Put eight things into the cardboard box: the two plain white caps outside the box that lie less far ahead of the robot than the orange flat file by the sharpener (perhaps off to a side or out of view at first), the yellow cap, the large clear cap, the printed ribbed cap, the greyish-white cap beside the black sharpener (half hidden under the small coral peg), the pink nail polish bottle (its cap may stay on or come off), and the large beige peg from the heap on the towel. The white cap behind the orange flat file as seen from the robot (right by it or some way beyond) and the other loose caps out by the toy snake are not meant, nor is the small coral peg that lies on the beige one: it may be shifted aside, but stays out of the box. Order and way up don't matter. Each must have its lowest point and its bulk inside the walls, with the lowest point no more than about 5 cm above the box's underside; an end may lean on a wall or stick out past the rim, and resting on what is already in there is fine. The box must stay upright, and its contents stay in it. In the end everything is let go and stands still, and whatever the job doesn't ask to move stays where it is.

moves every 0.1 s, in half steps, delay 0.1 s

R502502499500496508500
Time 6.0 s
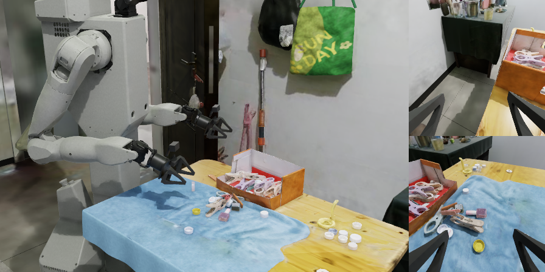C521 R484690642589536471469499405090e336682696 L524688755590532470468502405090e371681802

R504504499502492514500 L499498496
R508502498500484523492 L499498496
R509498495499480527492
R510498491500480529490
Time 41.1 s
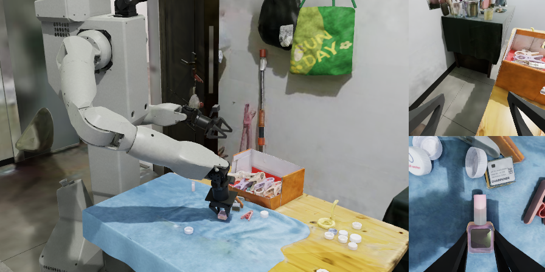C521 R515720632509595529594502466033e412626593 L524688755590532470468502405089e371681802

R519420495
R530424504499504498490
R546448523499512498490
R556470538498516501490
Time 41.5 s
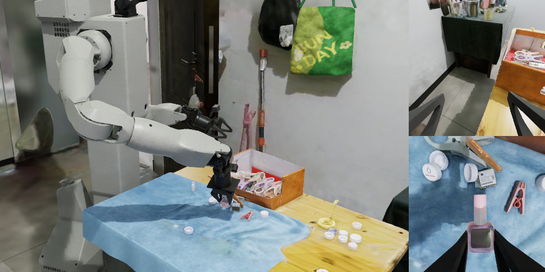C521 R519707630511596527592501461033e414623592 L524688755590532470468502405089e371681802

R565488548498516501490
R567496554500514500490e554530539
R565498548498514501490e553532541
R562500543498516501490
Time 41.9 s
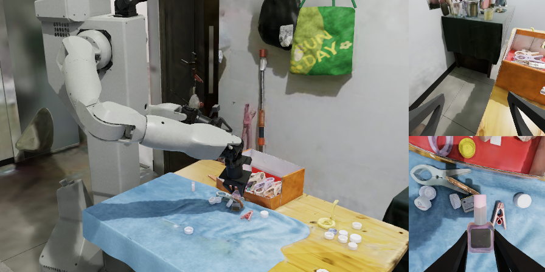C521 R532704640514596525587500451033e423626598 L524688755590532470468502405089e371681802

R558506546499516502490
R561502547499516502490
R565498546498514501490
R567492548499514498490
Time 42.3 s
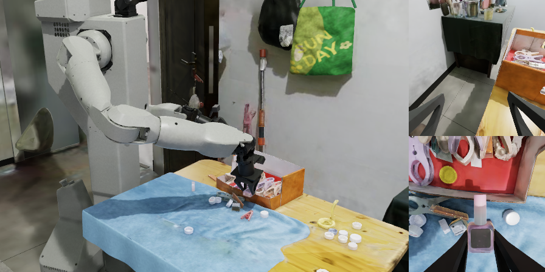C521 R542707647514597521581501441033e433630606 L524688755590532470468502405089e371681802

R567496546498516501490
R564500544498518501490
R542500532500510500490
R528514525500504500490
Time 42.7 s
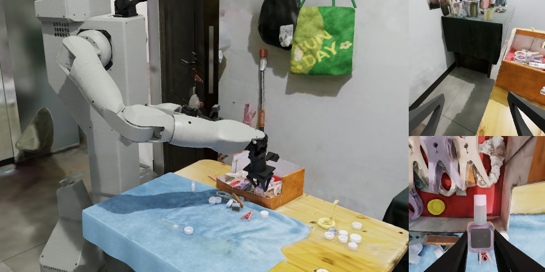C521 R554707655516597518574500433033e442633615 L524688755590532470468502405089e371681802

R521530517500504500490
R522534506498506501490
R508524508
R506518507
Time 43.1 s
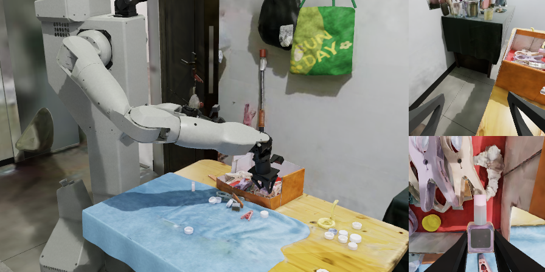C521 R557713656515597517572501431033e446635620 L524688755590532470468502405089e371681802

R505516505e507496504
R504520501e507496504
R501520496
R499520496
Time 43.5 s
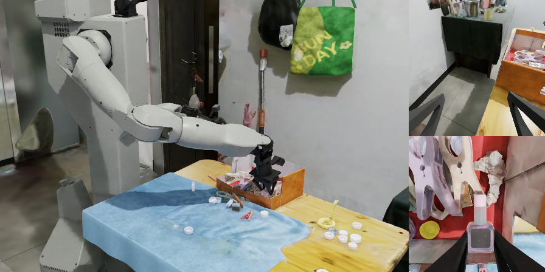C521 R559714658517597519573501432033e448635622 L524688755590532470468502405089e371681802

R496526495
R494530493
R492530492
R490524493499502502514
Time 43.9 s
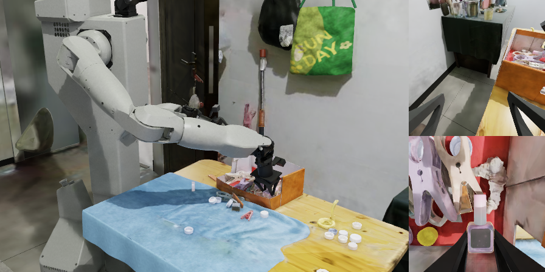C521 R560715660518597519573500432033e448636624 L524688755590532470468502405089e371681802

R489520489499502502510
R489516491499502502507e498496494
R498502492
R504492493
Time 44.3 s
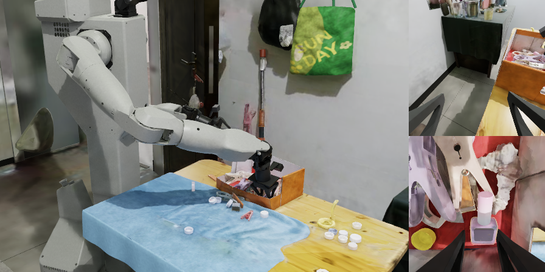C521 R557721659515597518573501432043e448636624 L524688755590532470468502405089e371681802

R506490492
R501498496
R497502497
hold
